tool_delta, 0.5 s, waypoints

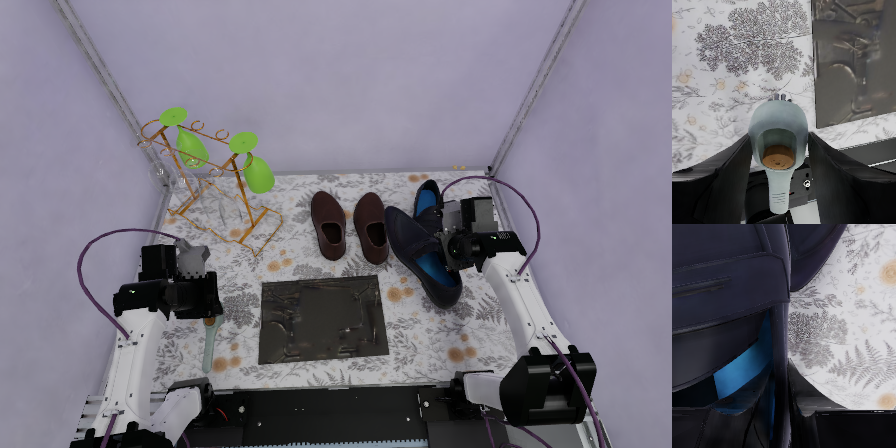R 272 793 427, -12 86 50, 96 -2 27, 8. L -300 816 315, 21 88 43, 98 -21 -5, 43. Camera 973, 0 83 56, 100 0 0

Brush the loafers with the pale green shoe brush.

R509557506497497513492 L500500500500500500457
